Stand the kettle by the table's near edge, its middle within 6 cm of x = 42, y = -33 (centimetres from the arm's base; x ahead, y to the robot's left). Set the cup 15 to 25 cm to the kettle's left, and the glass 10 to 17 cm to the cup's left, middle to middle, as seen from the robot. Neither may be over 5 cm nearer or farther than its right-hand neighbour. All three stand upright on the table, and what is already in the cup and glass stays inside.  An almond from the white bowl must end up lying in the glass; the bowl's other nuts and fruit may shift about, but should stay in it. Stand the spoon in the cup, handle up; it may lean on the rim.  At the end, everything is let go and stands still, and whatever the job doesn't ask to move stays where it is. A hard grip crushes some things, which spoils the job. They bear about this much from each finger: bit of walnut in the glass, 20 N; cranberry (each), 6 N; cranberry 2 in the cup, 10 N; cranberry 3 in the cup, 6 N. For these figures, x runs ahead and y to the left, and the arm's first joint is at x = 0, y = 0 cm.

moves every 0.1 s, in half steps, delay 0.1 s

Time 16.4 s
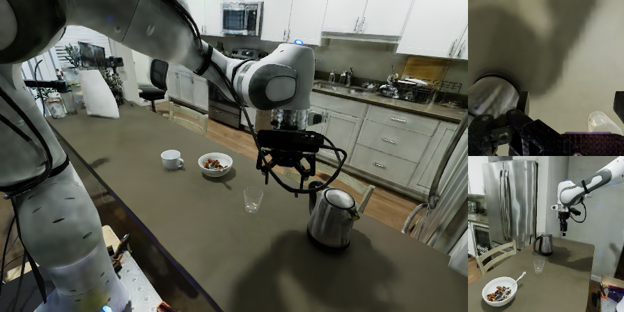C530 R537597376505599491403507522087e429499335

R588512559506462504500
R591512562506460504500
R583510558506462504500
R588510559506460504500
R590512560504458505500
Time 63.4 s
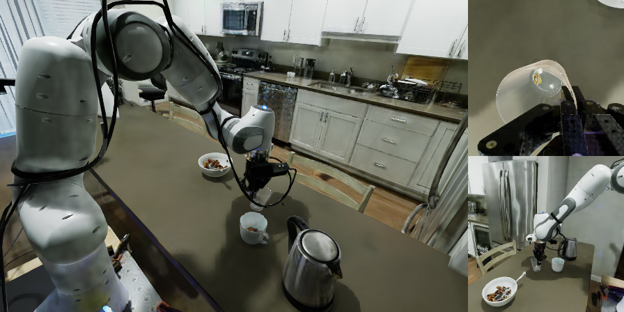C530 R520643422498600500406498466005e446509362

R507452502
R509462501
R509468501
R511468502
R509470501
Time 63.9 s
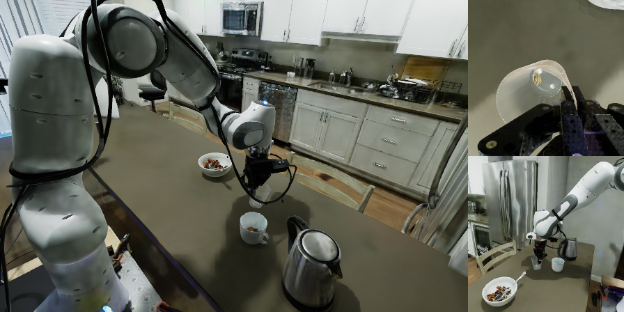C530 R520640422498600500406498466005e444508360

R508478499
R506488498
R503498497
R501504497
R501506497
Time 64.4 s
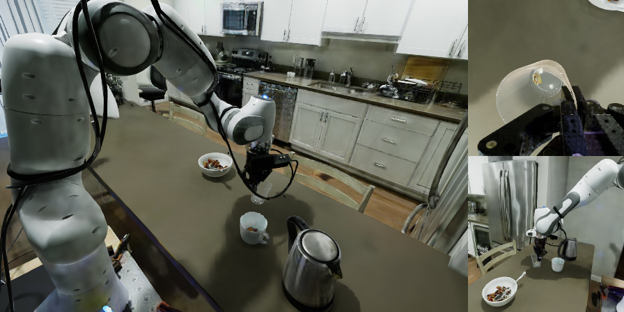C530 R521636422500600501406500465005e443507358

R500506500
R500506500
R500504500
R503504501
R503504501
R503502503
R501502504
R501502504
R476504491502498495494
R448504478504496492494
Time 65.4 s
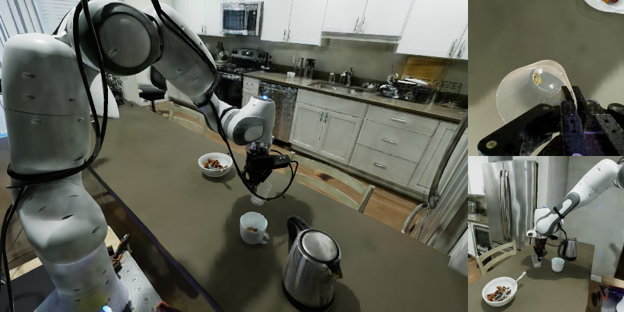C530 R520637421500600500406500466005e442506358

R423502467506494487494
R406494460507494485494
R398486457509492484494
R395482454511492483494
R395482452513492483494
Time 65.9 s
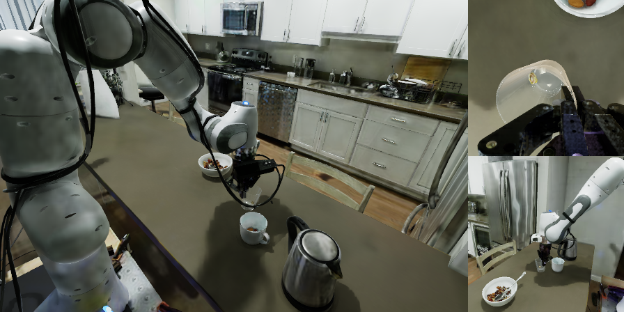C530 R507640416506600501408506462005e436503352

R398482455513494483494
R423482467511496488494
R436490473511496490494
R449498481509496490494
R454506484509496490494
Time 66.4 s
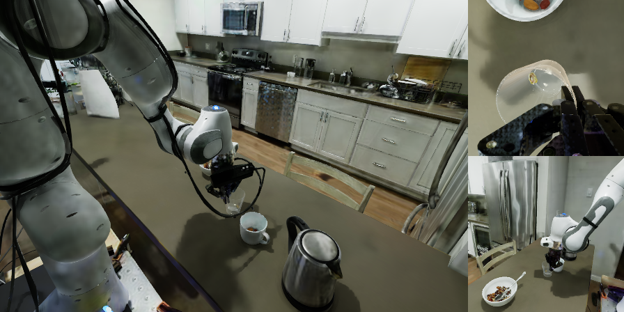C530 R494640409513599505410513459005e427499343

R460506488508498491494
R473508495506498494494
R485506499506500494494
R494506500507500496494
R499508503505500496494
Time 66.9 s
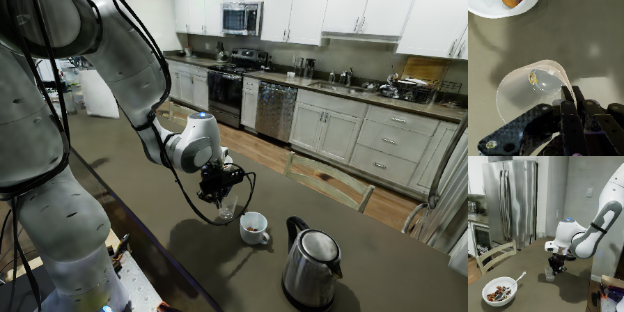C530 R489644407515599506411516458005e426499342

R501508502505500496494
R503512503
R504514505
R504512505
R504508505
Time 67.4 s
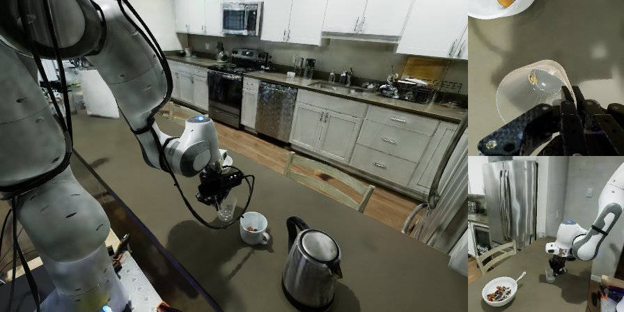C530 R488646406515599506411517458005e427499343

R504502507503500497526
R504500505503500497526
R504500505504500499525
R504500505504500499517
R501500504504500499508
